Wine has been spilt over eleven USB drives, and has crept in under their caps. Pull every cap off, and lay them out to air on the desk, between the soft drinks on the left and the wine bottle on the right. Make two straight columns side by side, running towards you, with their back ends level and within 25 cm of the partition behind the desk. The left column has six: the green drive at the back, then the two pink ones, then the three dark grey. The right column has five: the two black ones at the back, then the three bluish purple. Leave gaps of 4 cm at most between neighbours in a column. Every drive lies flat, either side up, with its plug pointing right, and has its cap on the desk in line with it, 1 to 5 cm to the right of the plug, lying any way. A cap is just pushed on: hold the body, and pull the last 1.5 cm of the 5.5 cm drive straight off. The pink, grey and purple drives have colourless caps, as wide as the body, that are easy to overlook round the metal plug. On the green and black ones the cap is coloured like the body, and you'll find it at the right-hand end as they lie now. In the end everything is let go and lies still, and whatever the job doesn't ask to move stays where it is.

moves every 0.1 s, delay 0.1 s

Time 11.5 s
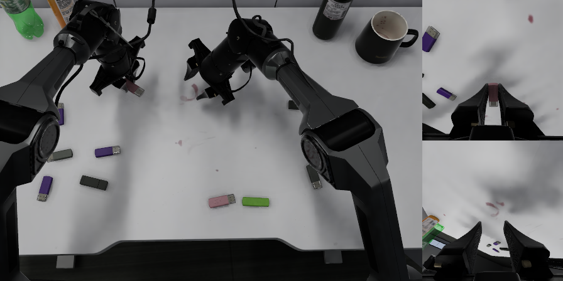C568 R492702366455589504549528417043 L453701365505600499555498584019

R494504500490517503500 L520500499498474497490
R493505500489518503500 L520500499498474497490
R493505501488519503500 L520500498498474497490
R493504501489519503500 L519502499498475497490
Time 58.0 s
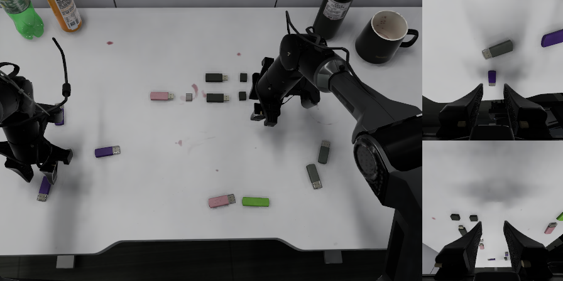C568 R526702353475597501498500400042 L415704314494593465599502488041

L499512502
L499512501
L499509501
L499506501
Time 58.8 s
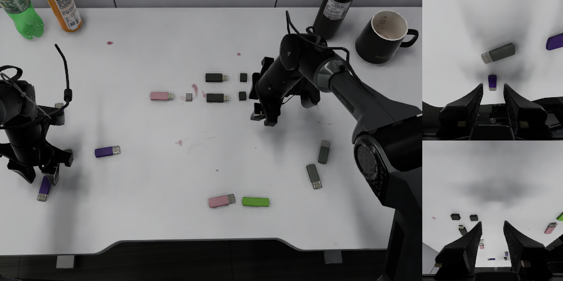C568 R526702353475597501498500400042 L415707314494594465599502487041

L500502500
L500502501
L500502501
L500502501
L500502501
L500502501
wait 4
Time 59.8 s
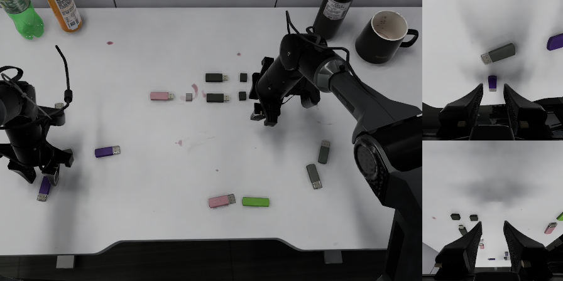C568 R526702353475597501498500400042 L415707314494594465599501487041

hold
L499505500
L498509501
L498510500
L499510499
L499509499
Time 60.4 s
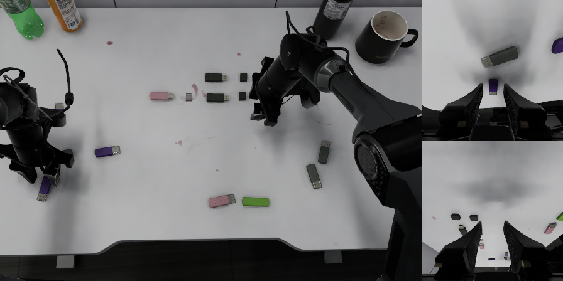C568 R526702353475597501498500400042 L414710315494594466599502487041

L500508499
L500507499
L500505499500500501490
L500504499500500501490
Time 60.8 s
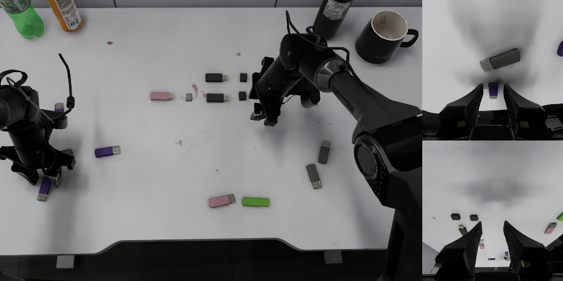C568 R526702354475597501498501400042 L414712315494594466599502486039

L501502498500499500487
L502500498499498500492
L502500498499498500481
L502501498500498499484
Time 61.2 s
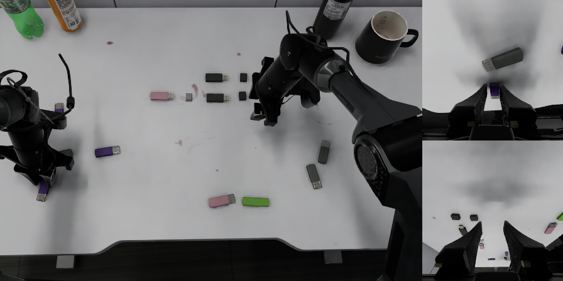C568 R526702354475597501498501400042 L413712315492594466599503485022

L502501499500498499490
L503501499500499499491
L503501499500498499491
L503501499
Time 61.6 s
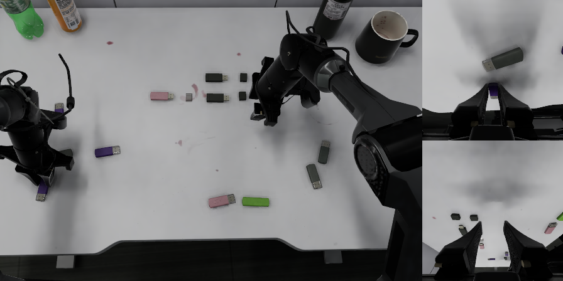C568 R526702354475597501498501400042 L413712315492594466599503485019

L503501499
L503501499
L503501499
L503501499
L503501499
L502501499
hold
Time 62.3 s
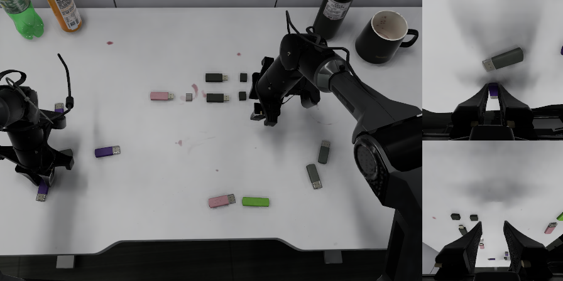C568 R526702354475597501498501400042 L413712315493594466599502486019

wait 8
L501487499
L501475499
L508468503501498501490
L513465507502495503490
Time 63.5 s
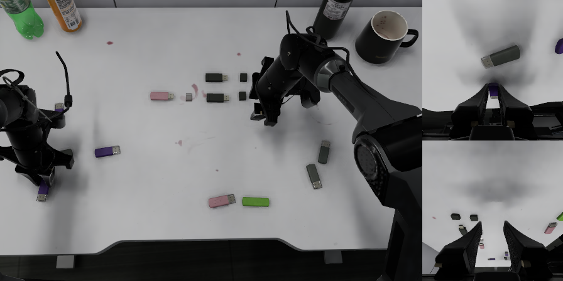C568 R526702354475597501498501400042 L414709314495594465599501488019

L524473516505490504490
L532481520507486505490
L525487516506489504490
L526489517506487504490
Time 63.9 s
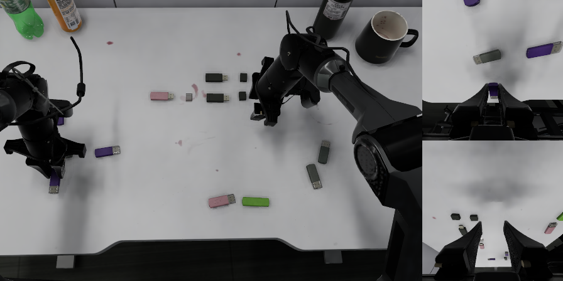C568 R526702354475597501498501400042 L422703317495595468600505499019

L530490520506484503490
L527491519506485503490
L530493519506484502490
L533494520506482502490
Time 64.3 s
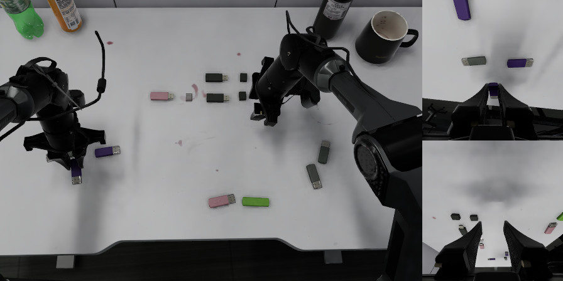C568 R526702354475597501498501400042 L431702321498596472599507515019

L526495519505486502490
L528495521505484501490
L532495522506482501490
L526494518505485501490
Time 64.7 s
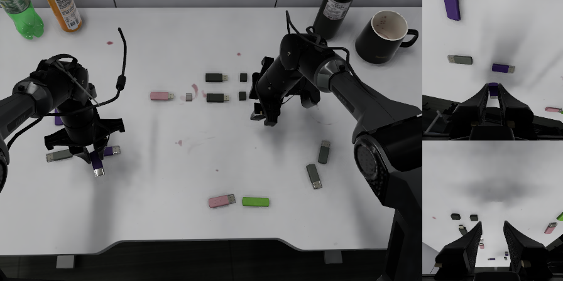C568 R526702354475597501498501400042 L441702325501597475594508533019

L528494519505484500490
L531494522505481500490
L538494525505478499490
L540493525505476498490
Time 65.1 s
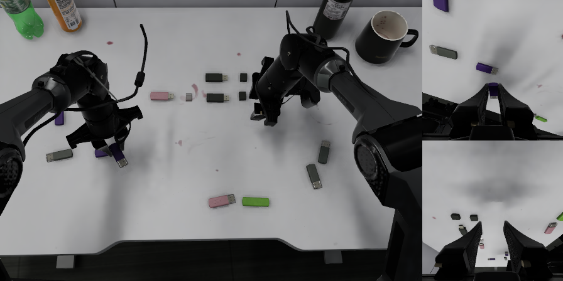C568 R526702354475597501498501400042 L451702329505598479585507552019

L540493524505476498490
L539493524504476498490
L539493524503476497490
L539493524503476496490
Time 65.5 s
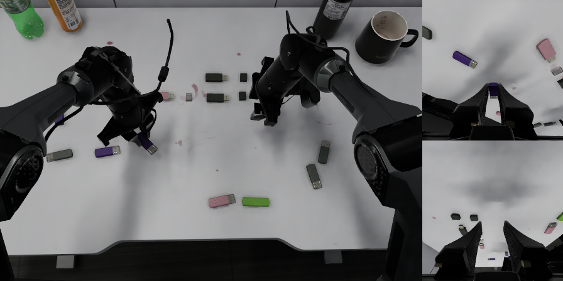C568 R526702354475597501498501400042 L463702334512598483568504573019

L538493523503476496490
L538492523502476495490
L538492523501476495490
L538492523501476494490
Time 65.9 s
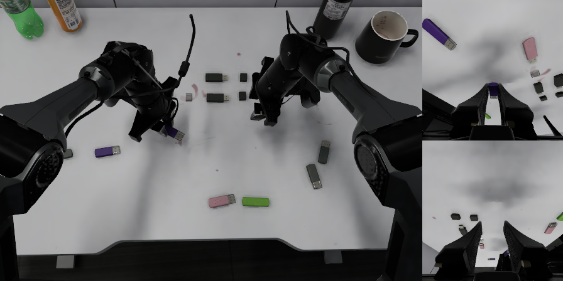C568 R526702354475597501498501400042 L476702340520597488546502589019

L538492522500476494490
L538491522500477494490
L536492521500478494490
L535494520499479493490
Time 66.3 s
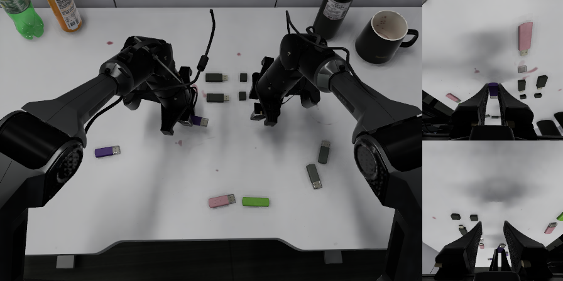C568 R526702354475597501498501400042 L488702345528596492520502598019

L529500517500482494490
L523505515500486495490
R489509500 L514509511501492497490
R480516500 L508509508502496498490
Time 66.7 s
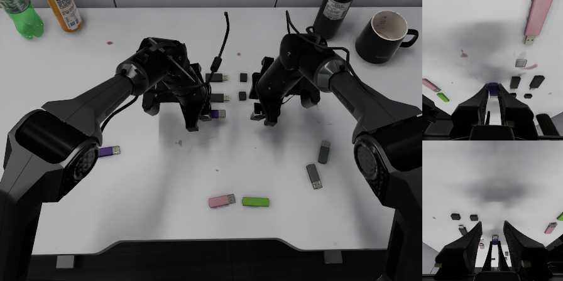C568 R526702354475597501498501400042 L497706348534594496501504600019

R476520500 L504506507
R477522498 L503504505
R482520498 L502504503
R489514499 L501501503
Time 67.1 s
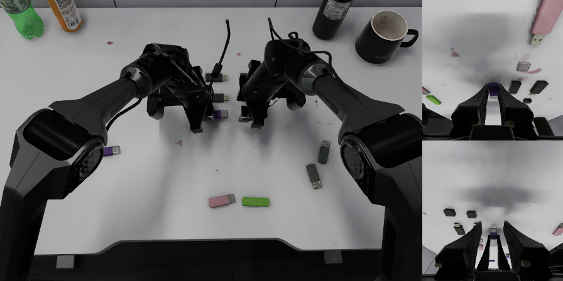C568 R519706354475597502500502400042 L498710349536593497497504600019

R491512499 L501498502
R491511498 L501496502
R491511498 L501495503502502501490
R491511498 L501494503502502501490
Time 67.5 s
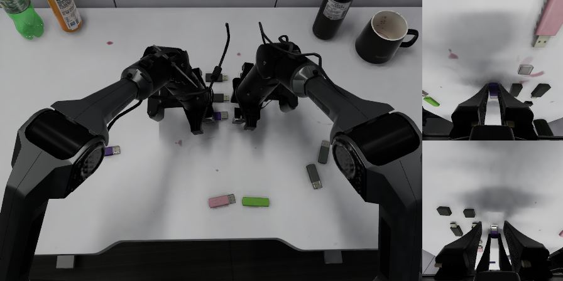C568 R516708354475597502499502400042 L498711349536593497497504600019

R491511498 L501494503502502501490
R492511498 L501493503503502500490
R492511497 L501493504503502500490
R495509497 L501493504502502500490
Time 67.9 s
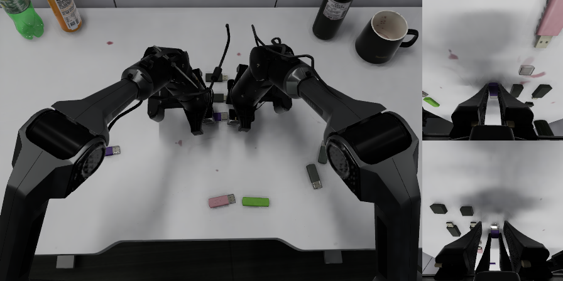C568 R513710354475597502499502400042 L498712349536593497497504600019

R497508498 L501492503502502500490
R498507498 L501492504502502500490
R499507498 L501492504503502500490
R499506498 L501492504503502500490
R499506498 L501492504503502500490
R499506498 L501492504502502500490
R499506497 L501492504502502500490
R499507497 L501492504502502500490
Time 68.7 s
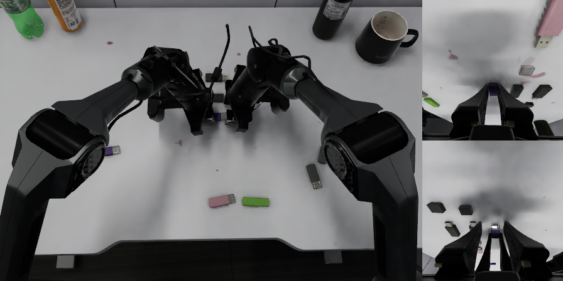C568 R513711354475597503499502400042 L498712349536593497497504600019

R500505497 L501492504503502500490
R500504498 L502492505503502500490
R500504498 L501492504503502500490
R500504498 L501492503502502500490
R500504498 L501492503502502500490
R500504498 L501492503502502500490
R500504498 L501492504502502500490
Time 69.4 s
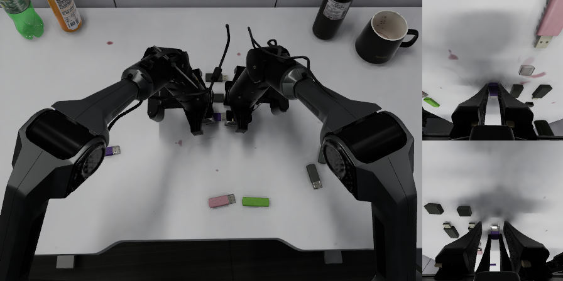C568 R512711354475597502499502400042 L498712349536593497497504600019

R500503498 L501492504502502500490
L501493504503502500490
L501493504
L501493504
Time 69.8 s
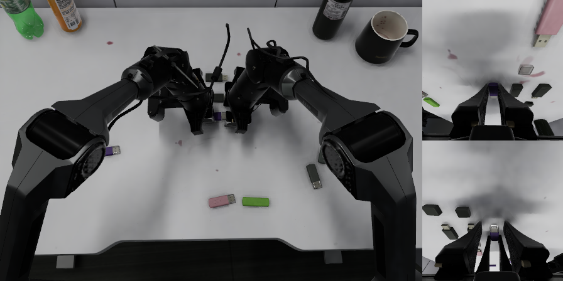C568 R512712354475597502499501400042 L498711349536593497497504600019

L501494503
L501493503
L501493503
L501494503
L501493503
L501493503
L501493503
L501494503
R499499499499500501487 L501494503
R498497497499500501487 L501494503
R498497498499500500473 L501494503
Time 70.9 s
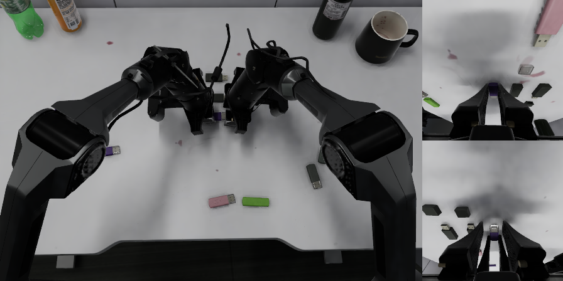C568 R512712354475597501498501400033 L498711349536593497498504600019

R499498498500500500479 L501494503
R499498500500500500490 L501494503
R500498500501500500493 L501494502
R500498499500499500493 L501494502
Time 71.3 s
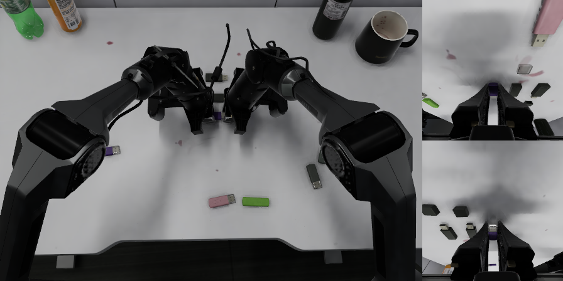C568 R512712353475597501498500400017 L498711349536593498498503600019

R500498499500499500493 L501494502
R502498499 L501494502
R505498500 L501494502
R508498500 L501494502
R511498500 L501494502
R513498500 L501495503
R516498501 L500495503
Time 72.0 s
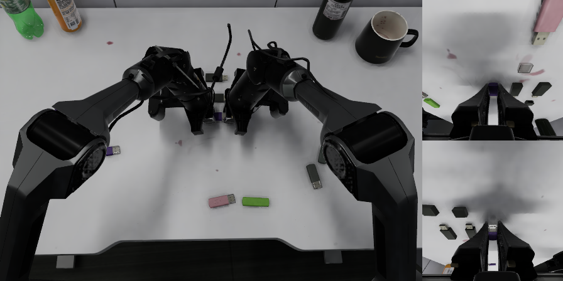C568 R512712353474597501498501400017 L499711349536593498499503600018

R520500501 L499497503
R523502501 L498499502
R521502502 L497499502
R519502503 L496501503
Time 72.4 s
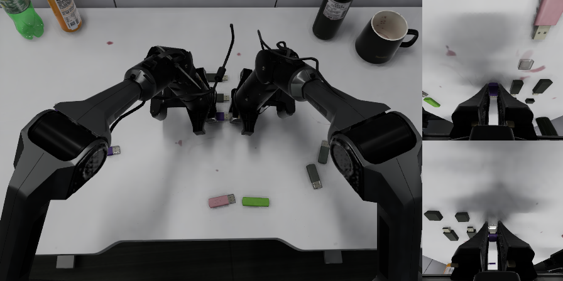C568 R516712353473596501497500400017 L500711349536593498500502600018

R515501502 L496502503
R515501502 L496505503
R514503502 L496507502
R514505502 L497509502
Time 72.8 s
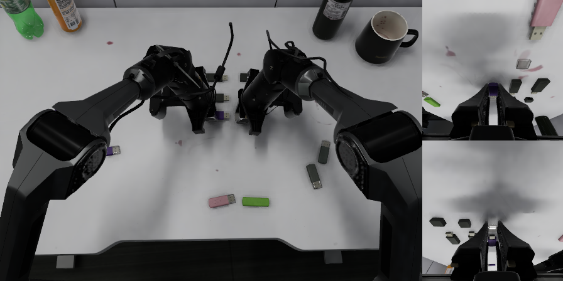C568 R519712353473596501498500400017 L499710350536593499500501600018

R511503501 L497507501
R510501501 L497505501
R509501501 L497506500
R509501501 L497506500
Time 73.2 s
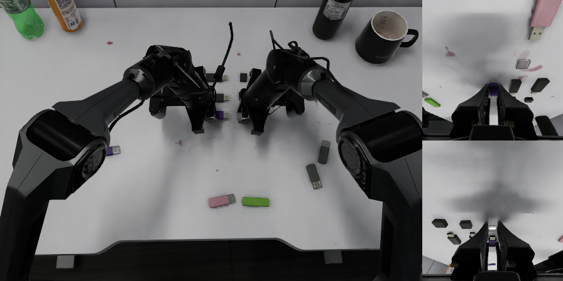C568 R520712353473596501498501400017 L499710350536593499501501600018

R508501501 L496506501
R508501501 L496506500
R508501501 L497506500
R508501501 L497506500
R508501501 L497506500
R508501501 L497506500
R508501501 L497506500
R508501501 L497506500
R508501501 L498505500
R506501501 L499505499
R504501500 L499504499
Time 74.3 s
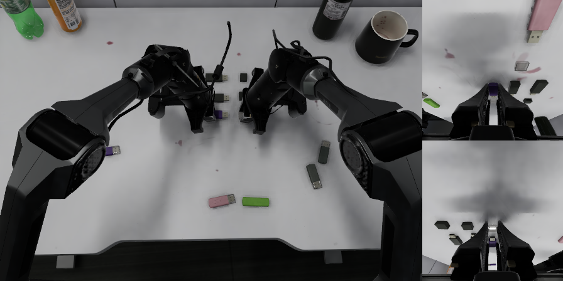C568 R521712354473596501497501400017 L499711350536593499500501600018

R502501500 L499504499
R502501500 L499504499
R502501499 L499504499
R502501499 L500504499
R502501499 L500503499
R502501499 L500502498
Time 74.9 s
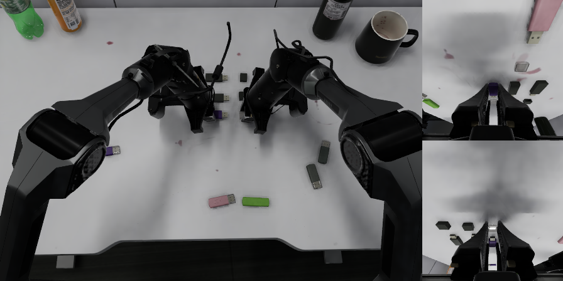C568 R522712354473596501498501400017 L499711350536593499500501600018

R502501499 L500502498
L500502499
hold
hold
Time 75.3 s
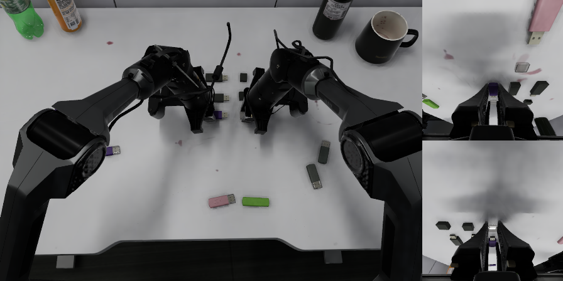C568 R522712354473596502498501400017 L499711350536593499500501600018

hold
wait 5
R500501500500500500520 L500500499500500500518
R500501500500500500520 L500500499500500500518
R500500501500500500513 L500500500500500500511
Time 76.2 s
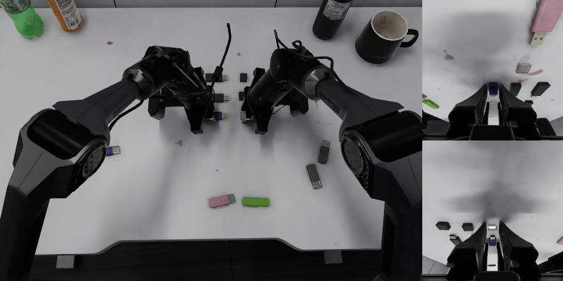C568 R522712353474596501498501400029 L499712350536593498500502600029

hold
hold
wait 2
R501488501500500500506 L498486500
R503475501500500500506 L496474500
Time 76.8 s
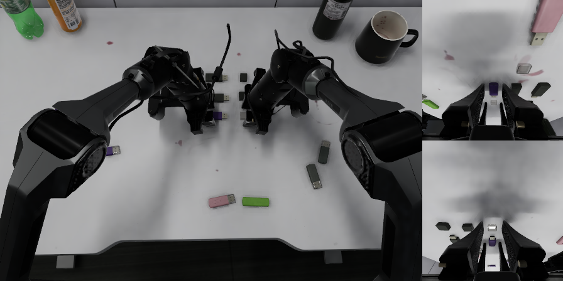C568 R523712353474597501498500400039 L498712350536593498499502600035

R499468509501501502500 L499467491500500499507
R493461518504502504500 L503465483499500498507
R484465528506503507500 L509476471499500498500
R478473532507503508500 L516487461497500497500
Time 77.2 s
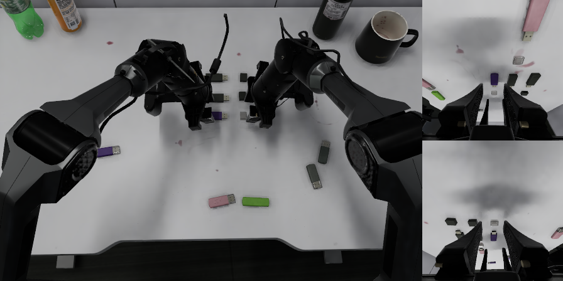C568 R524706356474596501499501400041 L498703348537593499499501600042

R478481531506503508500 L519493461498500496500
R475487529505503509500 L521494463499500495500
R474489530504503510500 L521494464500500495500
R472488533505504511500 L522494462500500495500
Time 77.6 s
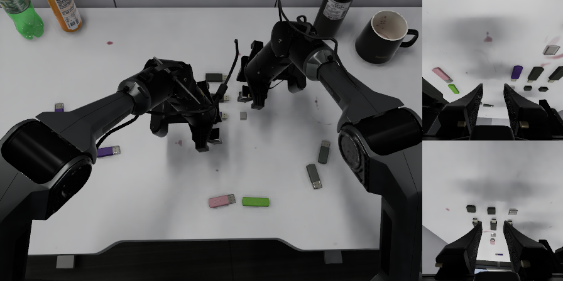C568 R518703366468594508497507400041 L503702335540592495500505600042

R478488524504503509500 L517494472501500496500
R479487523504502509500 L517494471501500496500
R477486525505502509500 L519494469501500496500
R475486529506502510500 L521495462501500495500
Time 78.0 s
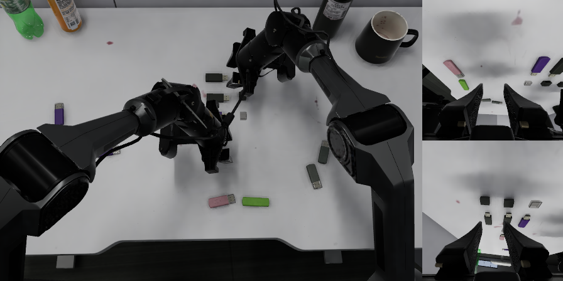C568 R513703375461591513494511401041 L508702324543590495501505600042

R480487521505502508500 L517495471501500496500
R482487516504502508500 L517495471501500496500
R483487514504501507500 L517496471502500496500
R483486515504501507500 L518496469502501496500
